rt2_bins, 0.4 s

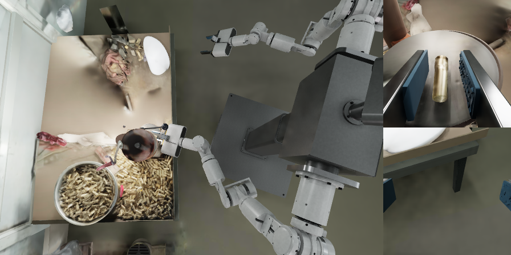R 526 -413 161, 76 1 -65, 0 -100 -2, 94. L 624 197 198, 90 5 -43, 5 -100 0, 27. Base. Camera 374 277 1466, 5 -15 -99, -94 -33 0

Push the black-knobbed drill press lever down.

0 128 128 128 128 128 128 0 115 127 136 127 127 128 180 128 128 128
